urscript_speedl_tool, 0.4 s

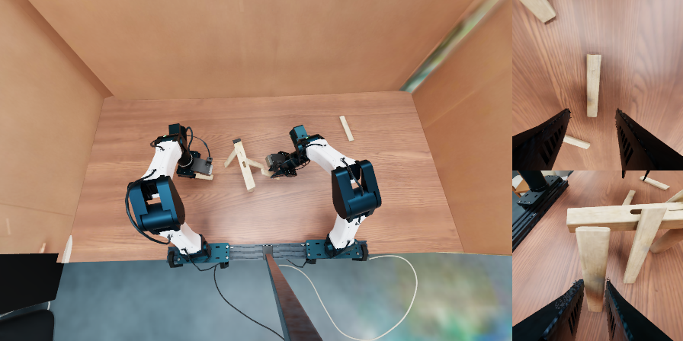R 50 828 275, -70 68 -21, -26 4 97, 24. L -282 838 292, 1 100 -2, -13 -2 -99, 56. Camera 917, -2 94 33, 100 2 0

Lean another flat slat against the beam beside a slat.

speedl(in_tool([0.004, 0.005, 0.034, 0.02, 0.03, -0.05]), a=5) # right
rq_move(255) # right
speedl(in_tool([-0.001, 0.000, 0.000, 0.01, 0.01, 0.01]), a=5) # left
rq_move(88) # left
